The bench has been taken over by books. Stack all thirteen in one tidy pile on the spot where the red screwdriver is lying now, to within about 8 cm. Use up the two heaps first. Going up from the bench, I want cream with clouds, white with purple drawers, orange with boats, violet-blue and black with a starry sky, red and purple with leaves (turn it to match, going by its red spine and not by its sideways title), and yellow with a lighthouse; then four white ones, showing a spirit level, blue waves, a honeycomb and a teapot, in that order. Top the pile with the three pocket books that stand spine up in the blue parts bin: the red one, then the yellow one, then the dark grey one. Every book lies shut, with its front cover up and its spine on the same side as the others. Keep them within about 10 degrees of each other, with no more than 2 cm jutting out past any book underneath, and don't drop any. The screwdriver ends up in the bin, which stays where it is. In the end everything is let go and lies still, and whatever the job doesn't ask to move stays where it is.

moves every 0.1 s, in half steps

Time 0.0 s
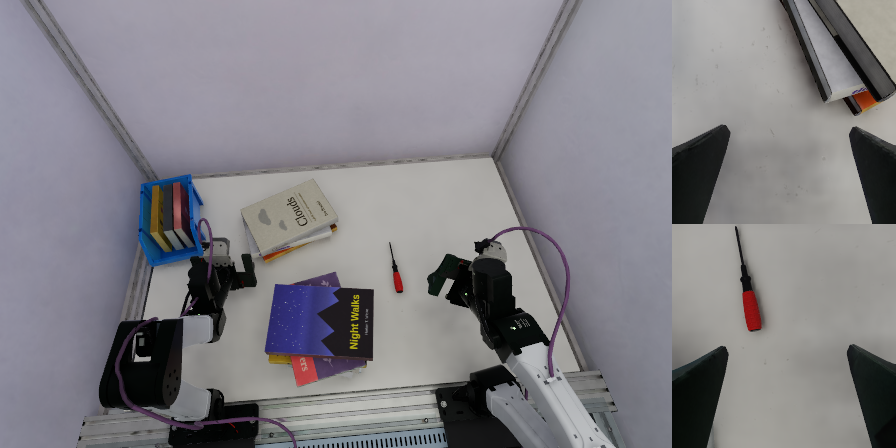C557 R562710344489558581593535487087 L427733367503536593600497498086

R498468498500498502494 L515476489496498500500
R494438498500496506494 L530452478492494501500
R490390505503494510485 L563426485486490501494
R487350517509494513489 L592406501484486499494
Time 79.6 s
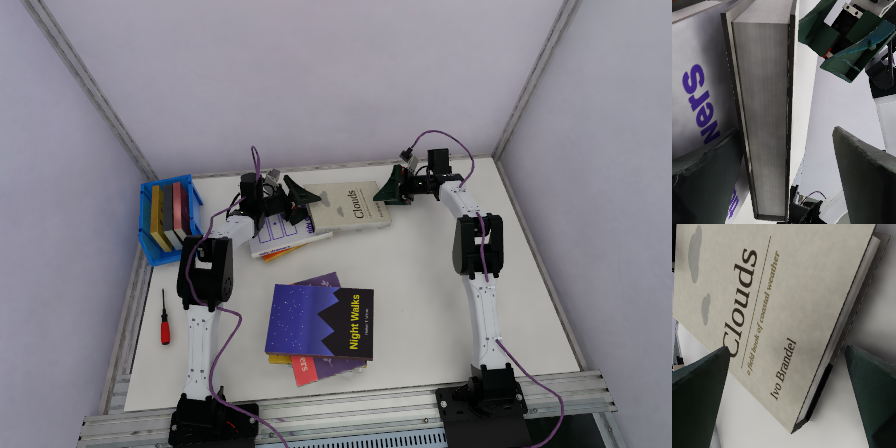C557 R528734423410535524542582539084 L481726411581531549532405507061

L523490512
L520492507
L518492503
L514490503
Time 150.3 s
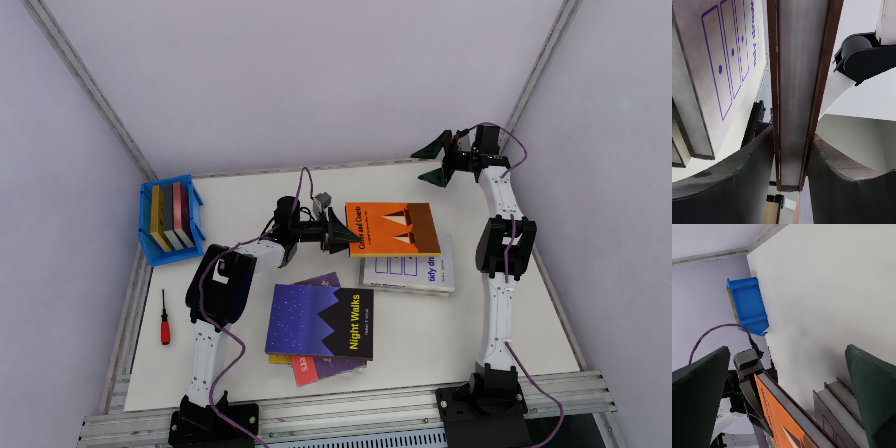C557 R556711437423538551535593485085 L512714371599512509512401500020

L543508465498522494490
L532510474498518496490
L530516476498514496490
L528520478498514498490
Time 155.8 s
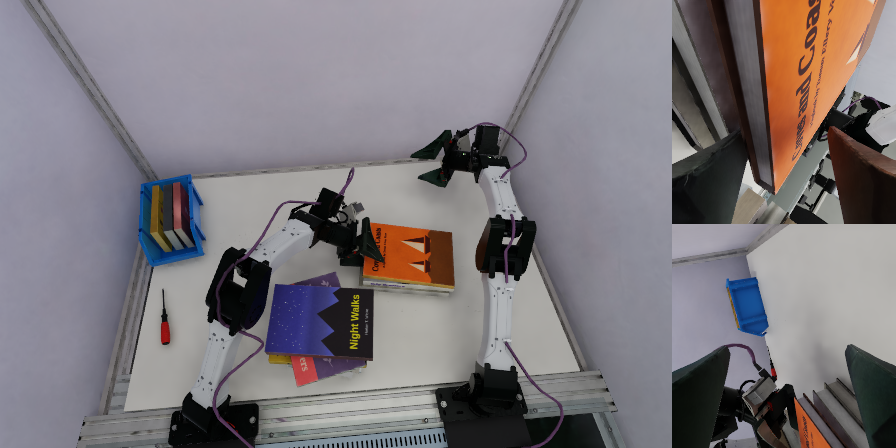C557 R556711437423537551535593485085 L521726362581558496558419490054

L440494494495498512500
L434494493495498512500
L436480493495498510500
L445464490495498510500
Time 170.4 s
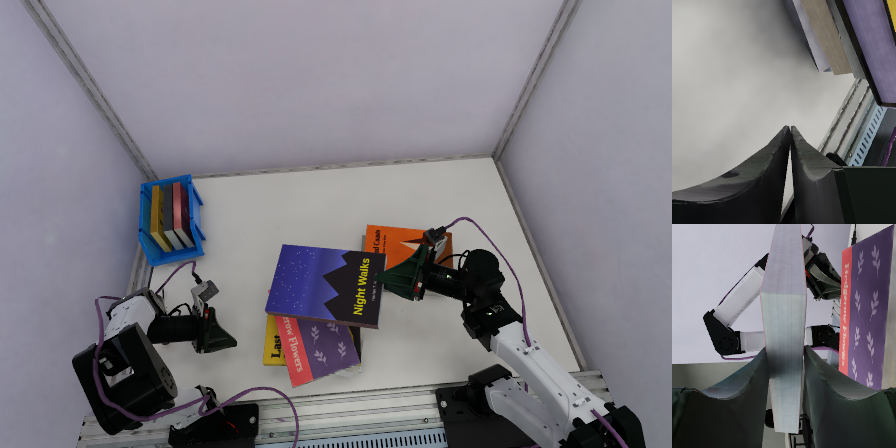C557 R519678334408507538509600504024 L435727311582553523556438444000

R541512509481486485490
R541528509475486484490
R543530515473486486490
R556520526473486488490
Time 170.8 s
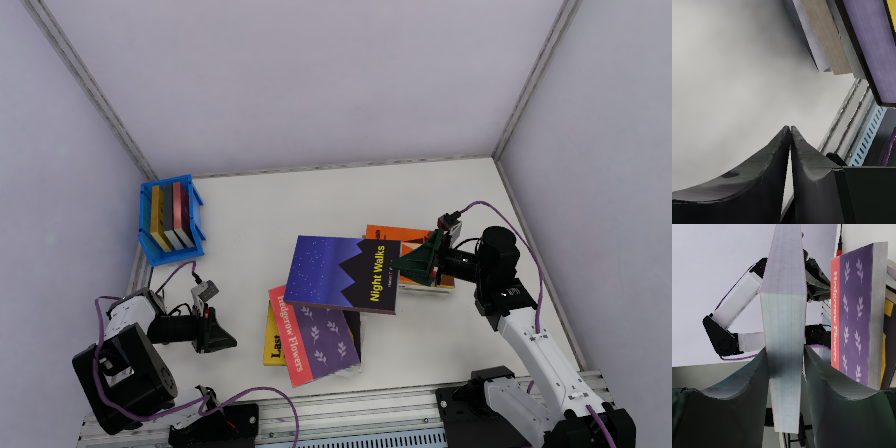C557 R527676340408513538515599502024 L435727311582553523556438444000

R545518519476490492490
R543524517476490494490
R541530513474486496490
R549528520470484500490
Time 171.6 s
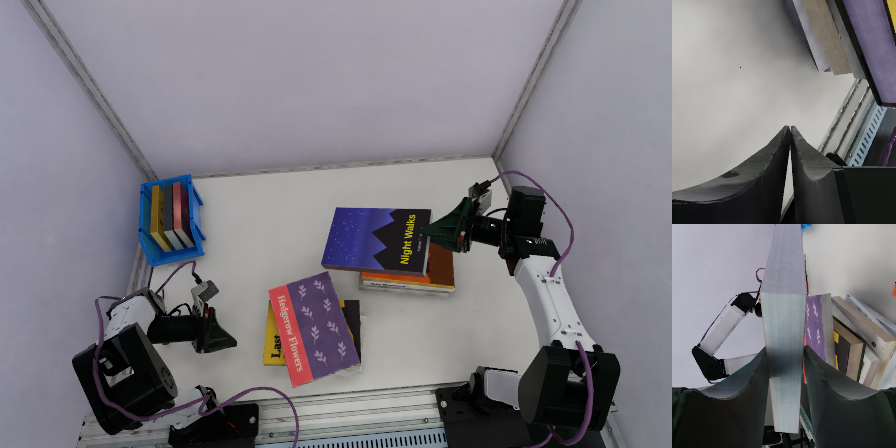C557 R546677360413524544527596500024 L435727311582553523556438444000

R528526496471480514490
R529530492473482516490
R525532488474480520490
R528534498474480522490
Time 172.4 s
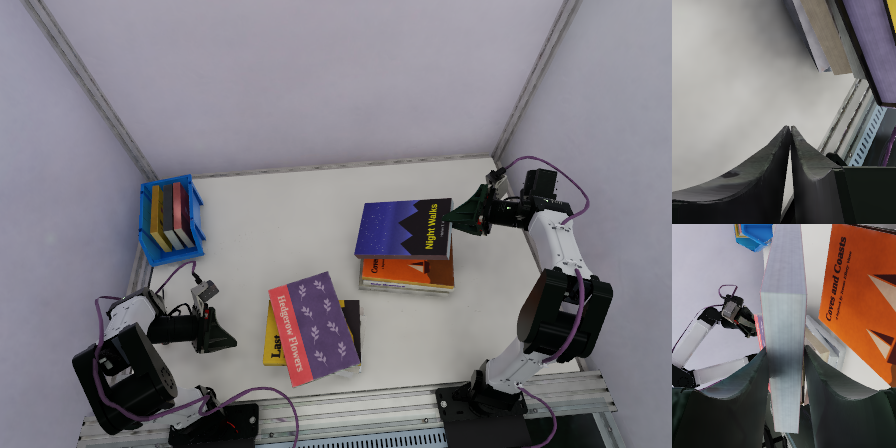C557 R562691376416534542538592501024 L435727311582553523556438444000

R506526476473482534490
R498522466473484536490
R489512459475486536490
R485504459475488536490
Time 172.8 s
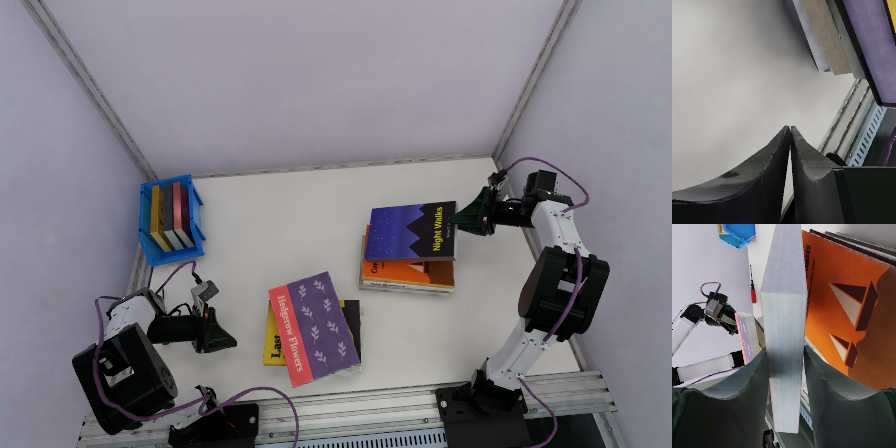C557 R568699379416536540540592502024 L435727311582553523556438444000

R481504459475488536490
R483506461473490536490
R481510461473490534490
R481510459472492532490
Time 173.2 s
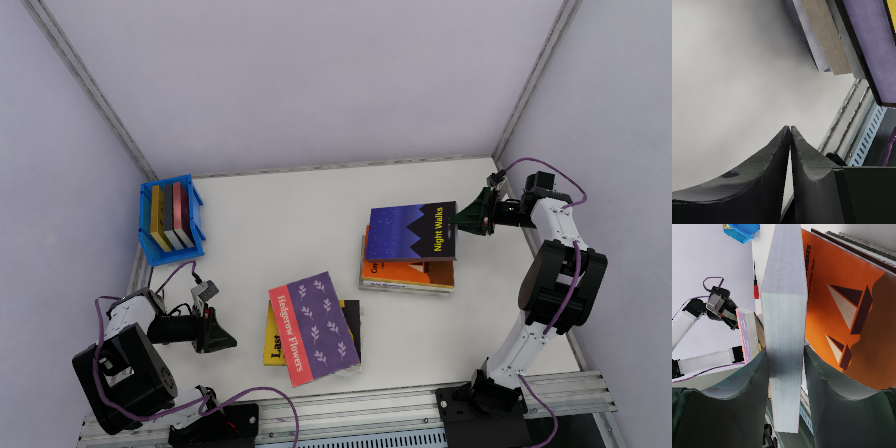C557 R568700380413533538537593504024 L435727311582553523556438444000

R481512459472492528490
R485512461474494526490
R485512463474494526490
R483510463474494526490
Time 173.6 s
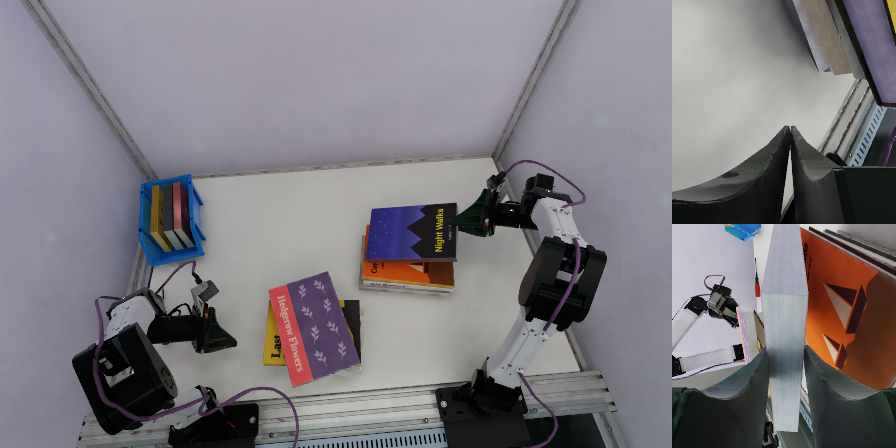C557 R569702380413532537535593504024 L435727311582553523556438444000

R481508462474494524490
R481504462474494524490
R481502461476494522490
R481502461476496522490
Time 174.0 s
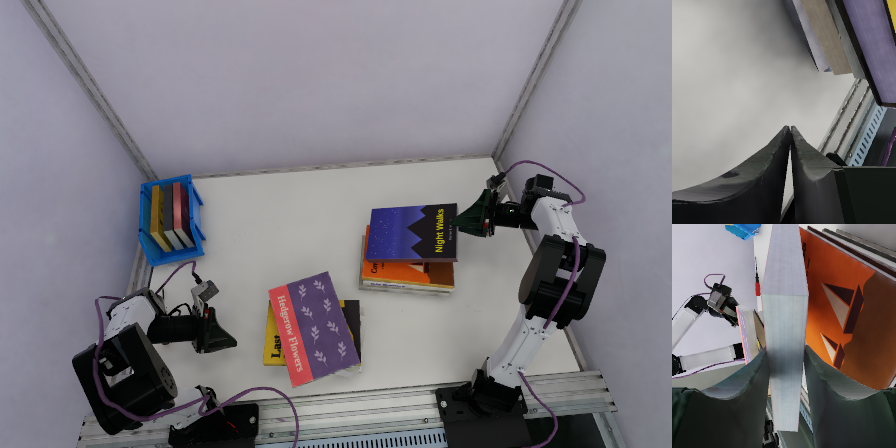C557 R569702380412531536535594504024 L435727311582553523556438444000

R479502460474496522490
R479502462474496522490
R481502462472496522490
R483500465472498520490
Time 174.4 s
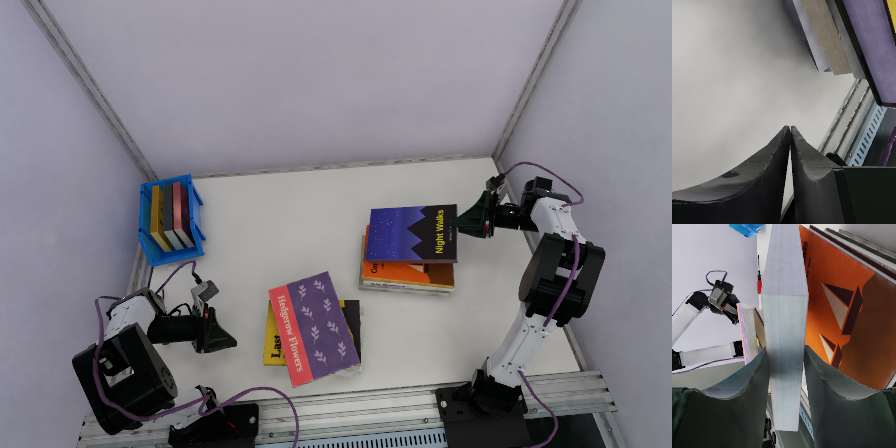C557 R569704380411528535532594506024 L435727311582553523556438444000

R483496465473498516490
R484488471475500514490
R488484477479500513490
R489482483483502511490
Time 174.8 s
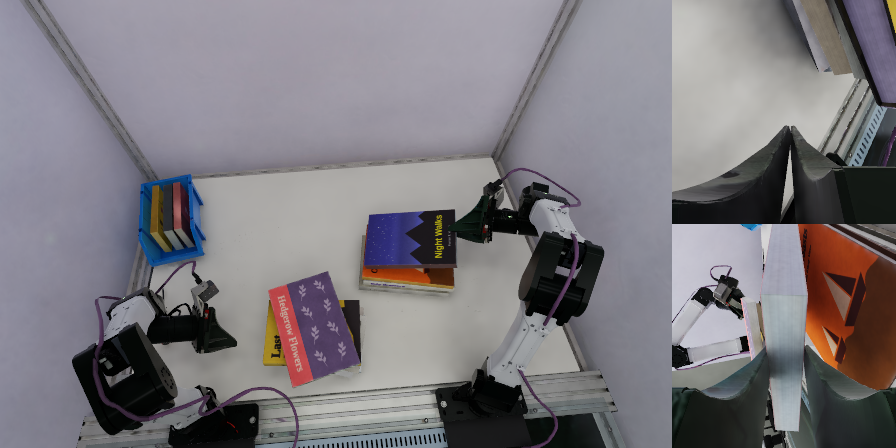C557 R568705377410528533530595502023 L435727311582553523556438444000

R491482485483502511490
R493484489487502509490
R492480493489502507490
R494482498494502506490
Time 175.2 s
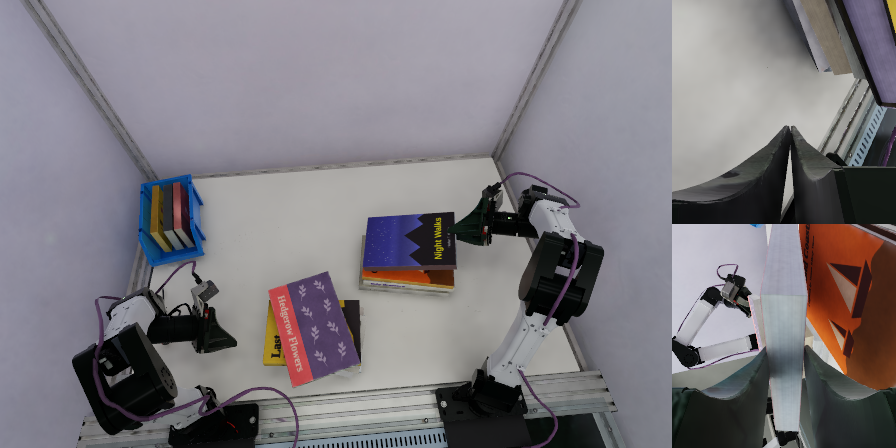C557 R568705376409528532528596495023 L435727311582553523556438444000

R496484500
R496486500
R498486500
R498488500506498500490
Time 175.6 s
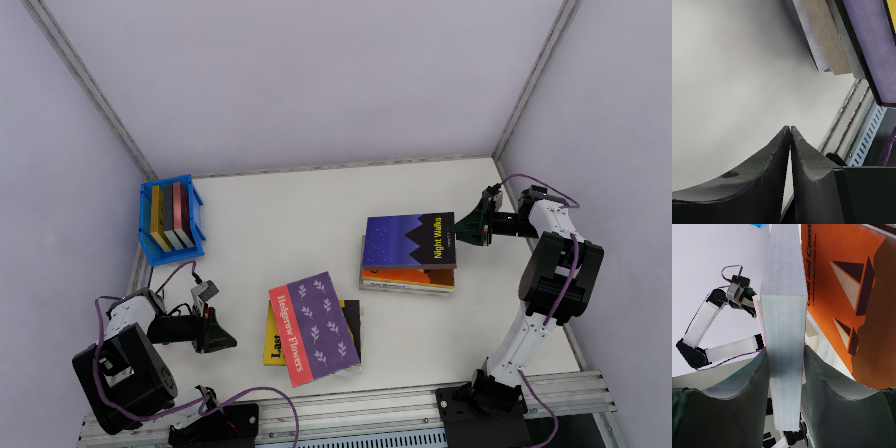C557 R568705376409528532527596492023 L435727311582553523556438444000

R498488500506498500490
R498488500506498500490
R500490502508500501490
R502490504508500501490
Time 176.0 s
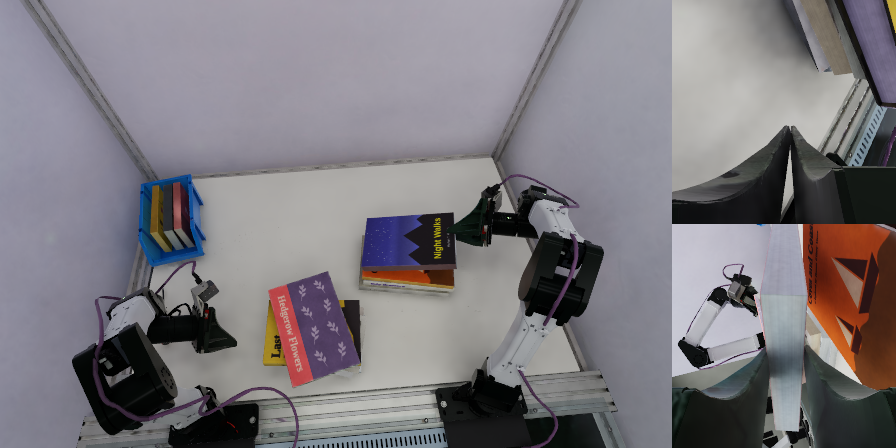C557 R567704375409528531527596492023 L435727311582553523556438444000

R502492504508500501490
R502496504506500500490
R502500504
R504502504
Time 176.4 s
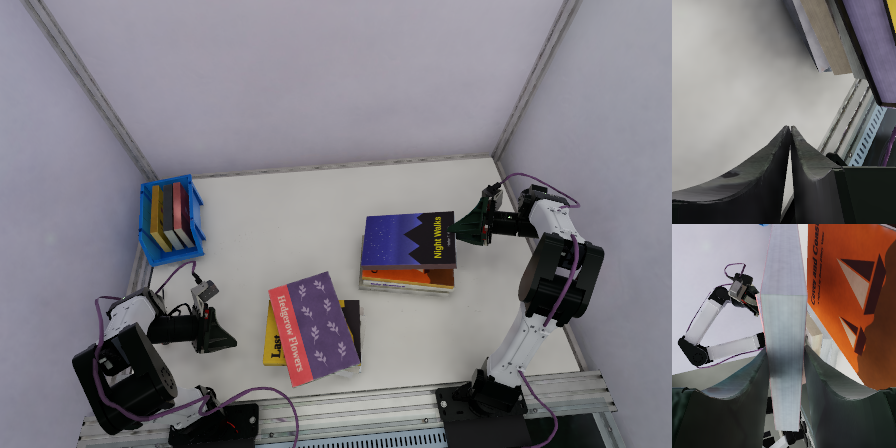C557 R567703375409527532526596494023 L435727311582553523556438444000

R504502504
R504502504
R502502504
R502502504
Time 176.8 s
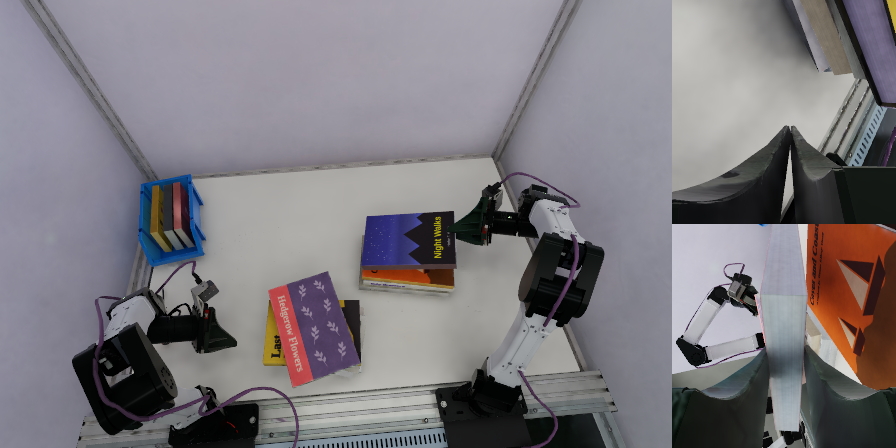C557 R567703375409527532526596495023 L435727311582553523556438444000

R502500504
hold
hold
hold
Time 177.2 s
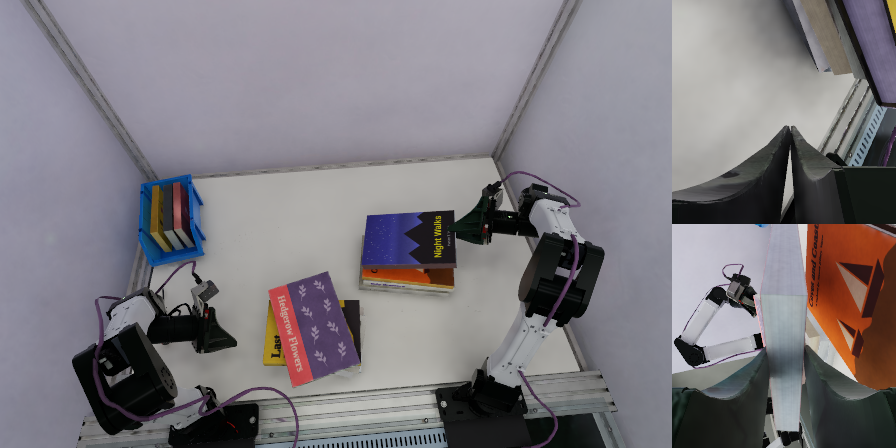C557 R567703376409527532527596496023 L435727311582553523556438444000

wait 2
R504514498
R508524497496498502490
R508534497
R506542496
R502550494492498501490
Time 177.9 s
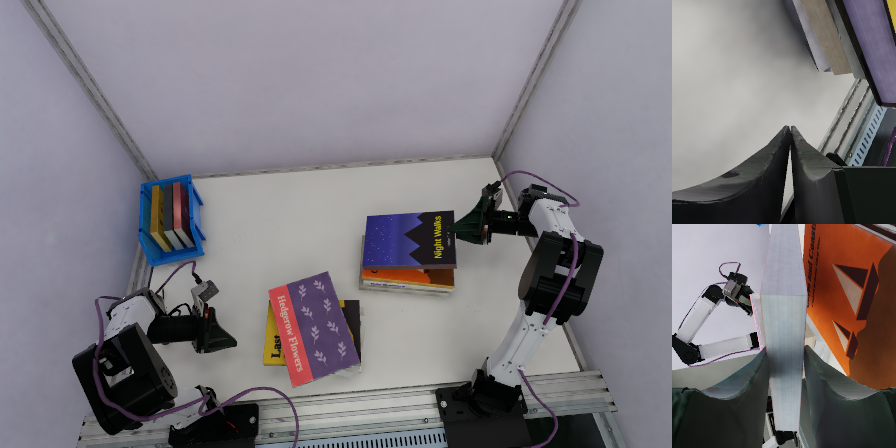C557 R567704376409526531527596498023 L435727311582553523556438444000

R502552494492498501490
R503546492492500501490
R503542492492500501490
R501538490492500503524
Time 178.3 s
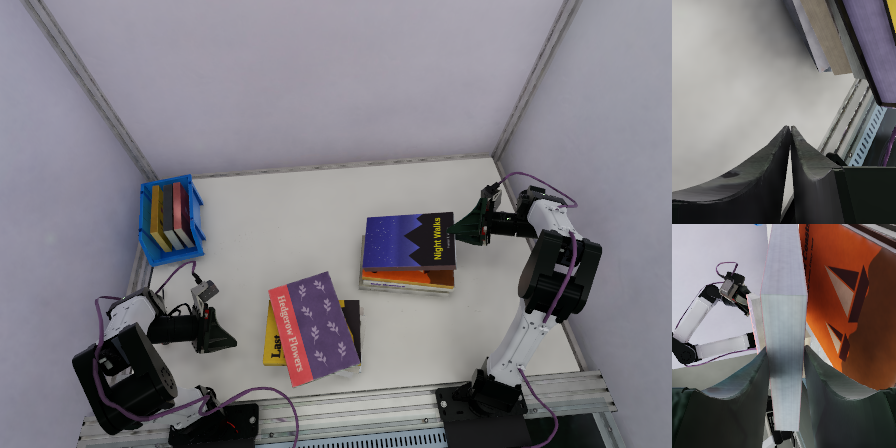C557 R568706376409526531527596499024 L435727311582553523556438444000

R501534490490500503524
R501536490490500501522
R505550488486498493500
R505554488487498489500
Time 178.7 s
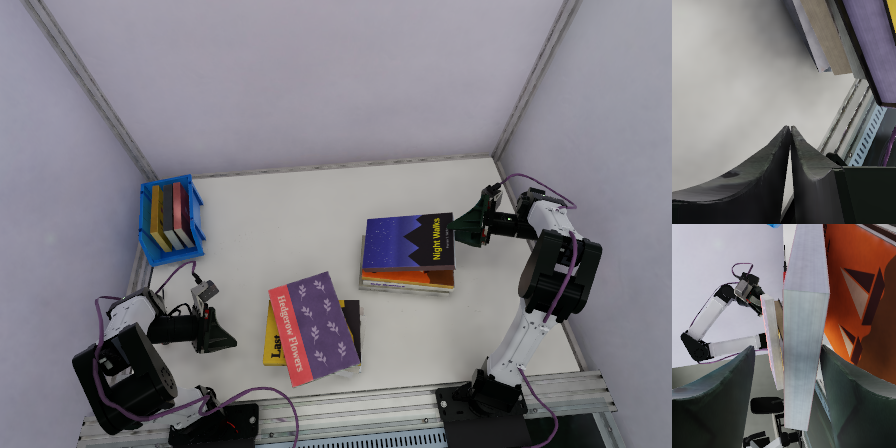C557 R567705376407520532520598498047 L435727311582553523556438444000

R505550490489498487500
R505538490495498488500
R500536494498496470516
R502540500499498454516
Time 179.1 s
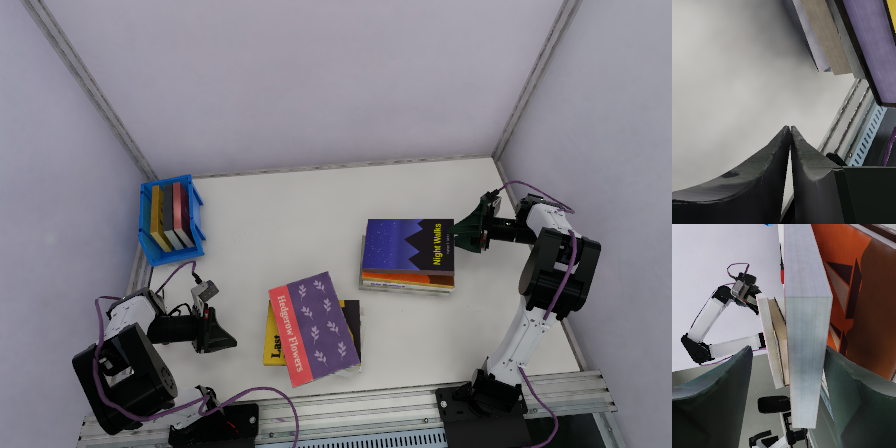C557 R568710375408524531523597493057 L435727311582553523556438444000

R500546502498498444511
R500538504499500438500
R501528508501500434500
R503526510501500434500
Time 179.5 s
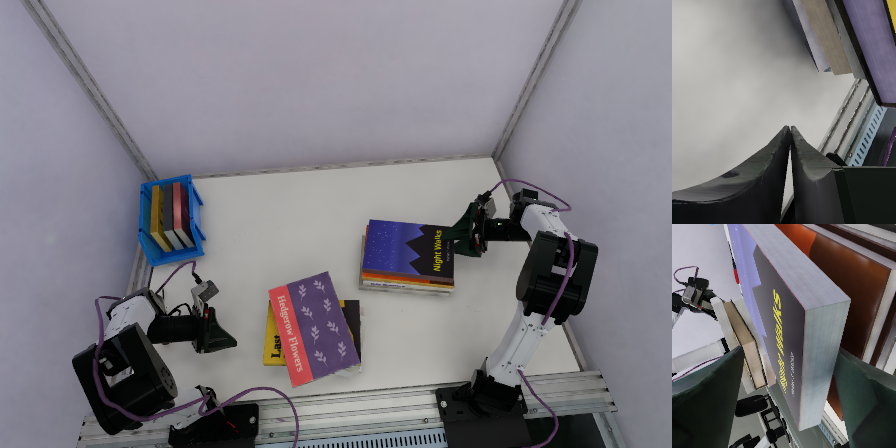C557 R567717374416546528545589491063 L435727311582553523556438444000

R521520510502502448500
R538512507503504464500
R552502508506504476500
R560496506506504478500
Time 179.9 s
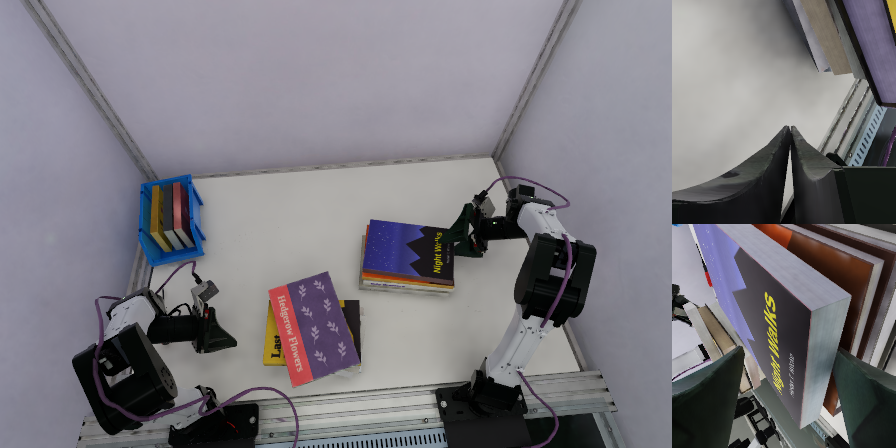C557 R568719373421556526555583489063 L435727311582553523556438444000

R562480507507502480500
R556468508507500482500
R548462505505498484500
R542462499503498484500
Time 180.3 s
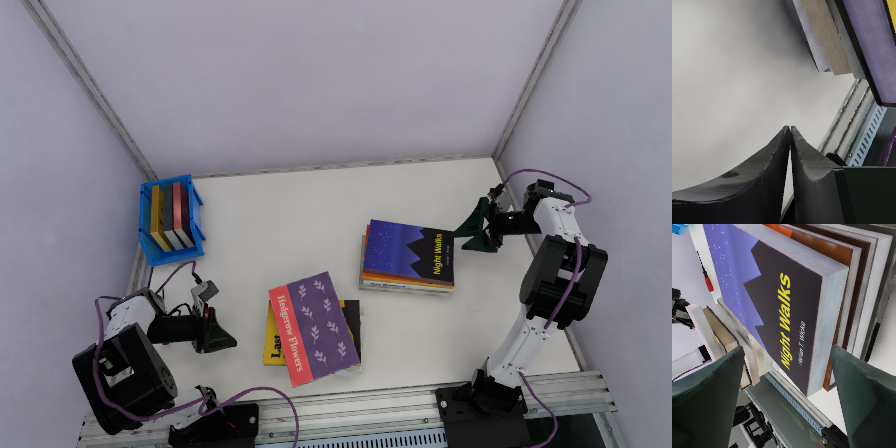C557 R575713374423556530556582490063 L435727311582553523556438444000

R532480496501496486500
R524498496499496486500
R518510499499498486500
R516514503499498486500
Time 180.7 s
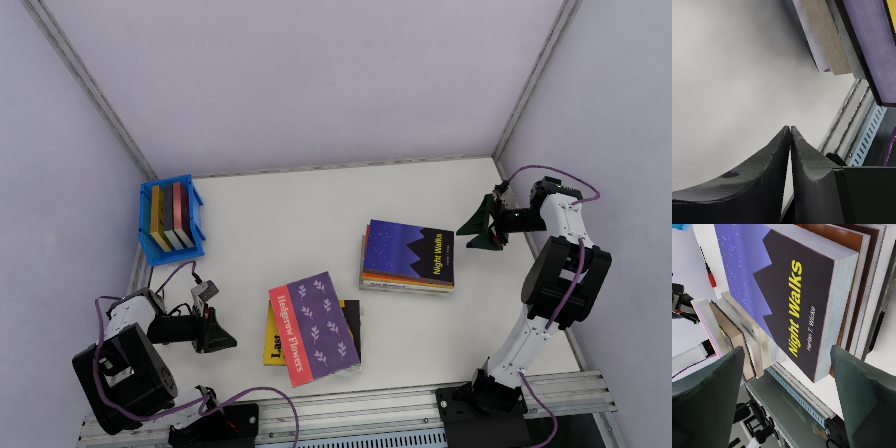C557 R577709373423556529556582490063 L435727311582553523556438444000

R518514505501498486500
R518514505501498486500
R518514507501498486500
R514510505501500488500
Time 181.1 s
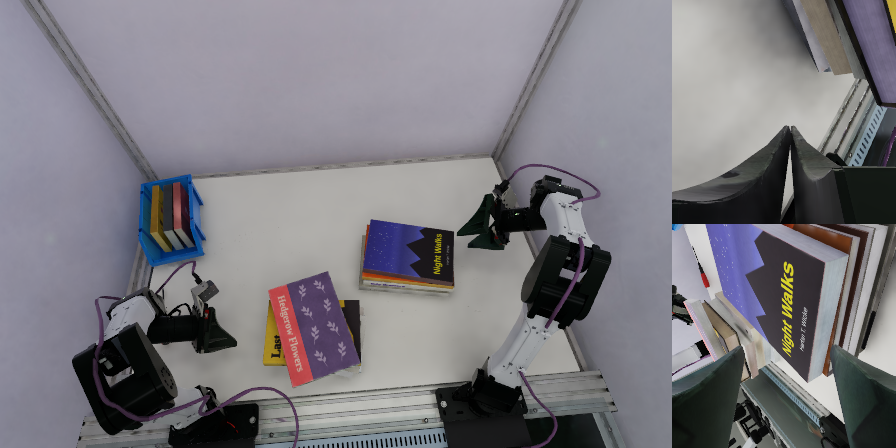C557 R578711374424559528559580490063 L435727311582553523556438444000

R510506503501500492500
R506504500
hold
hold
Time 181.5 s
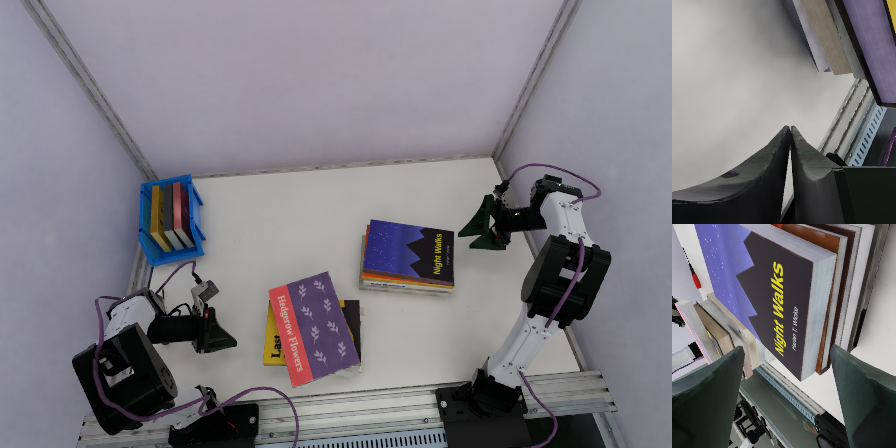C557 R579711374426561528561578490063 L435727311582553523556438444000

hold
R498498504
R500498502
R500498502
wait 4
L511474491498500504500
L523446482498500506500
L553418466493502508500
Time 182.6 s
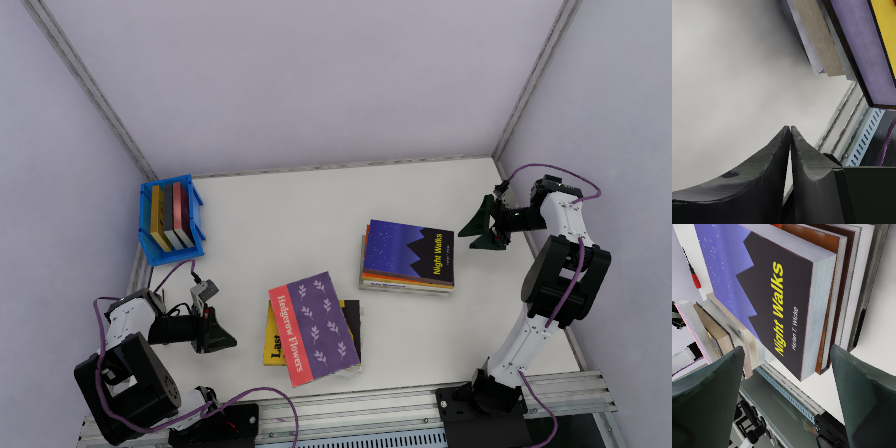C557 R579712374426562528561578490063 L437723310580554525558441444000

L578402454489504507500
L584412448484504501500
L576426449478500496500
L568440453475496492500
